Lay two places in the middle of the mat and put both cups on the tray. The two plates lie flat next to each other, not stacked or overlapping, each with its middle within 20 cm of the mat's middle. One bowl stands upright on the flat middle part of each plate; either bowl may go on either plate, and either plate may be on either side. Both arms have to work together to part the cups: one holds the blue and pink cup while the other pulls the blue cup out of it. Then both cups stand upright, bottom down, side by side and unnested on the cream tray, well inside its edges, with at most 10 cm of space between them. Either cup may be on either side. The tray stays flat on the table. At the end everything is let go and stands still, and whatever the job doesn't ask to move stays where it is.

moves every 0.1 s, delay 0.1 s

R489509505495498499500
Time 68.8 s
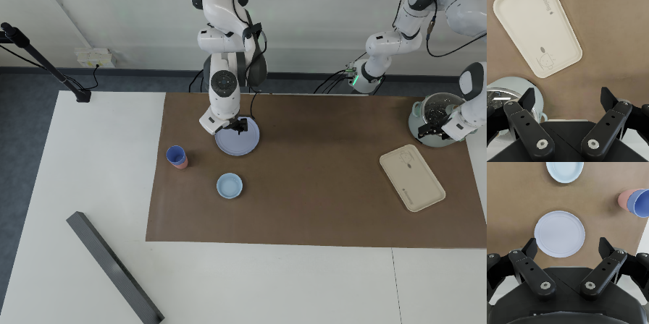C573 R479741354497600503400497502087e472688471 L676747353502600504400501507088e674689470

R478517509491496497500
R468525515487494496500
R471520520489494496500
R472520525487494495500
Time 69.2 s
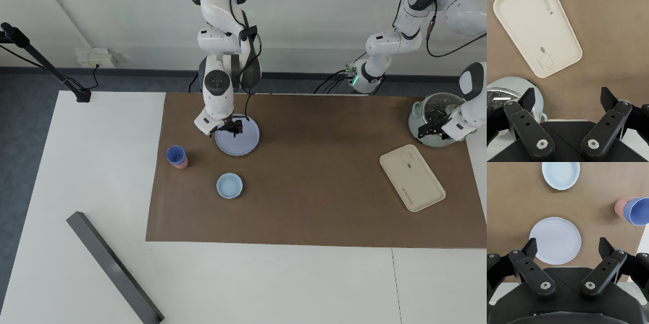C573 R473746353498600496400498499087e471688475 L676747353502600504400501507088e674689470

R473521526486493494500
R471525525484492494500
R477521523487494495500
R476521523486494495500
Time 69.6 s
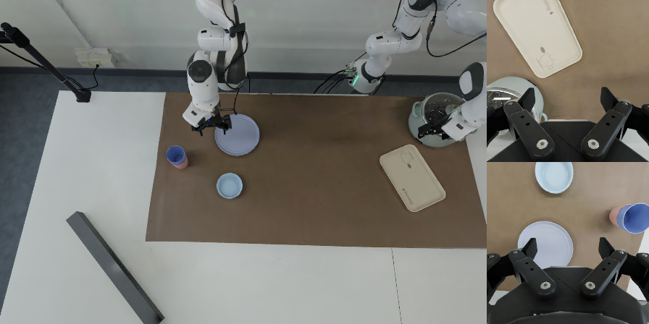C573 R462754358503599483400501492087e470686489 L676747353502600504400501507088e674689470

R476521522485493494500
R471524522484492494500
R476519521487494495500
R476519521486494495500
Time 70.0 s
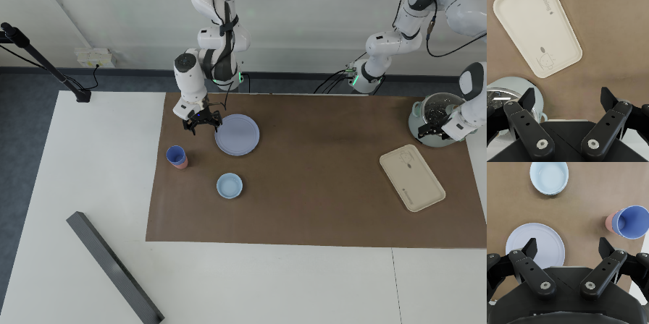C573 R455760362508596473401504486087e468687498 L676747353502600504400501507088e674689470

R476519520485493495500
R472521521483493495500
R479517519486494495500
R480517518486494495500
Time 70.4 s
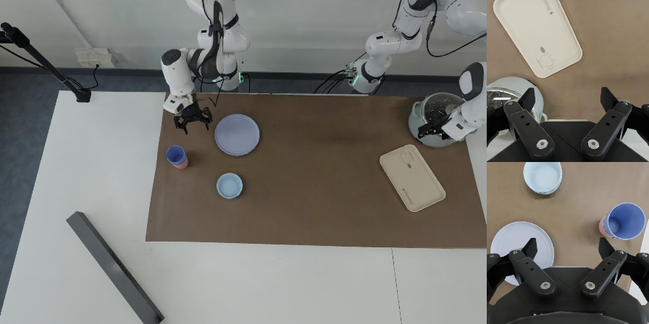C573 R445767366513592462402506480087e466688504 L676747353502600504400501507088e674689470

R481518516484493495500
R477521515482492494500
R483516513486494495500
R483517512486494495500
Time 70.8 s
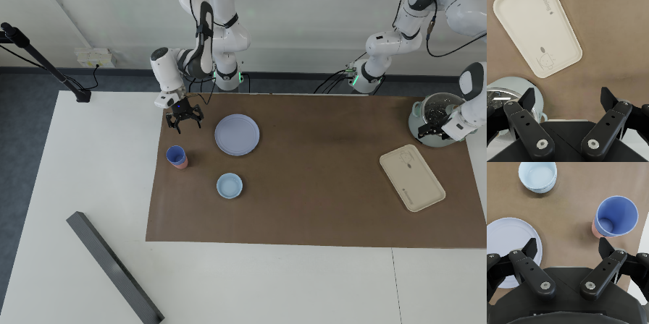C573 R436775370520586452404507473087e462689509 L676747353502600504400501507088e674689470

R483517508484493495500
R479521506482492495500
R476526503481492494500
R477528500480492494500
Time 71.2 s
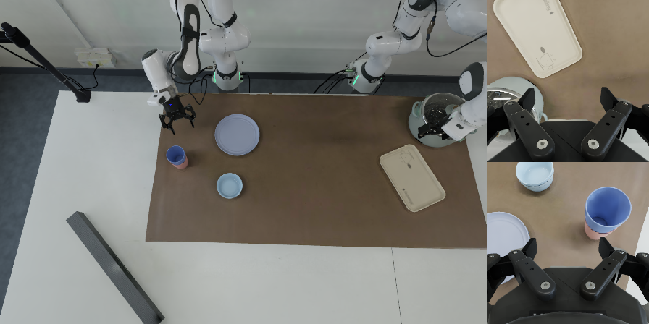C573 R427782372527578443406507466087e454691510 L676747353502600504400501507088e674689470

R478528496481493494500
R481528490481493494500
R481526484481493494500
R481522480481493493500
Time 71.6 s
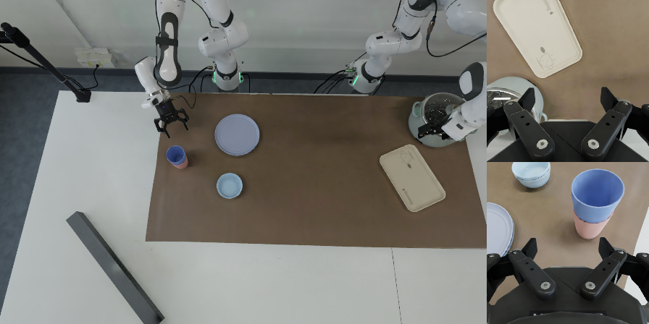C573 R419795373535567434410505457087e439695508 L676747353502600504400501507088e674689470

R486514481484495494500
R488510481484496494500
R490507482485497494500
R489506483486498494500
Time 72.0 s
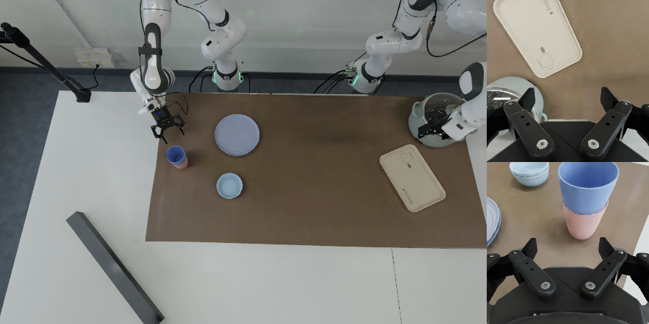C573 R414804369543557430413503450087e423704505 L676747353502600504400501507088e674689470

R490505484487498495500
R491503484488498495500
R493501486490498496500
R494500487491498497500
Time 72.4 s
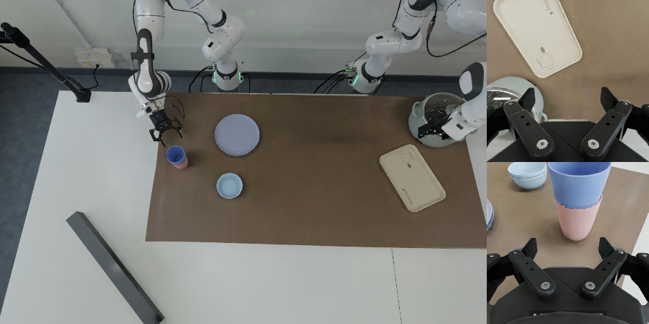C573 R411807367545551427414502449087e416710505 L676747353502600504400501507088e674689470

R495500488492498497500
R495501489492498497500
R494502490492498497500
R495500491492498497500
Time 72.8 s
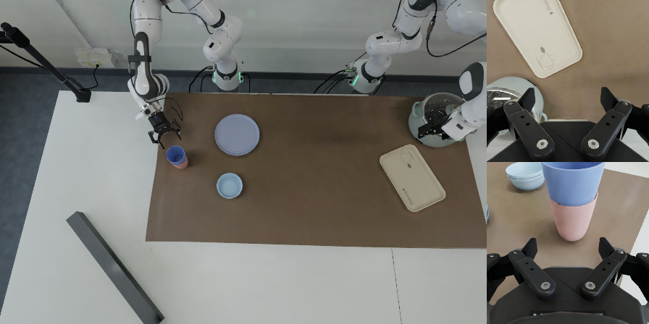C573 R410809365547548426415502448087e412714505 L676747353502600504400501507088e674689470

R497498492493498498500
R498496493494499498500
R499495493495499498500
R499495494495499498500
